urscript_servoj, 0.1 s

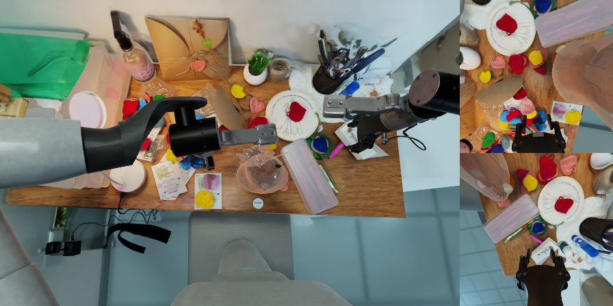R joints 98 69 -111 -107 25 42 62, 371 -283 114, 2 14 -99, 98 -19 0, 54. L joints -98 31 118 -110 -79 63 -2, 352 84 72, 12 -2 -99, -98 -13 -12, 56. Camera 193 29 756, 22 0 -98, -4 -100 -1
servoj([1.7140, 1.2012, -1.9417, -1.8616, 0.4386, 0.7404, 1.0772]) # right
rq_move(62) # right
servoj([-1.7187, 0.5458, 2.0633, -1.9199, -1.3802, 1.0953, -0.0356]) # left
rq_move(53) # left

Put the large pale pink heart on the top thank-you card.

servoj([-1.8205, 0.4465, 2.1975, -1.9010, -1.3316, 0.9991, -0.0903]) # left
rq_move(57) # left
